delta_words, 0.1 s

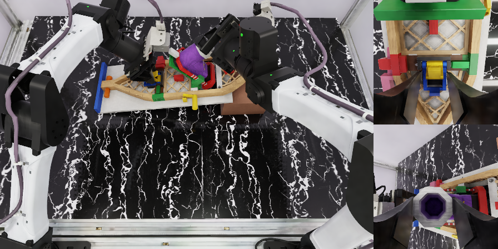R 60 526 485, -35 34 87, 70 71 0, 53. L -89 640 483, 71 71 0, -1 1 -100, 37. Camera 724, 1 89 45, 100 -1 0

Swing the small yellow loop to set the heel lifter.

R right 0 tipaway 0 close 13 L right 0 tipaway 0 open 1
